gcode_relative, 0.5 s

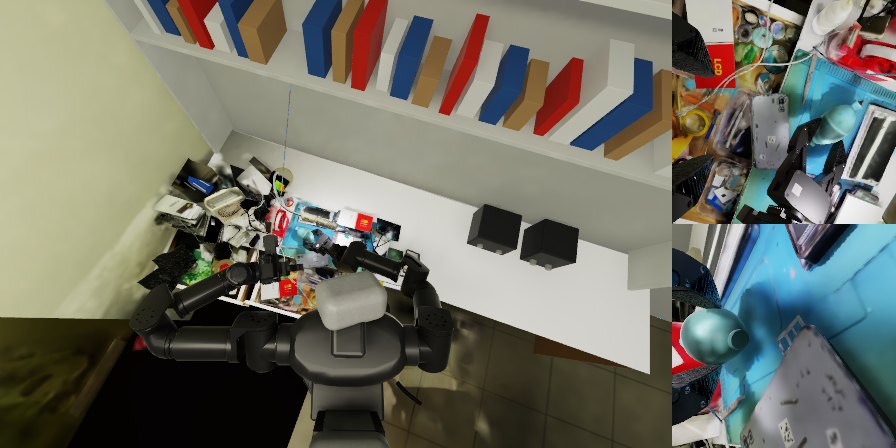R 458 178 34, 48 61 -64, -78 62 1, 55. L 272 226 184, 22 -19 -96, 8 -97 21, 76. Camera 53 19 1369, 33 1 -94, 1 -100 -1

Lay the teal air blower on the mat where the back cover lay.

T1 G91 G1 X0.5 Y1.5 Z-2.1 A-0.4 B0.5 C0.1 S75.9
T2 G91 G1 X0.2 Y1.9 Z-1.0 A0.2 B0.0 C0.1 S76.3
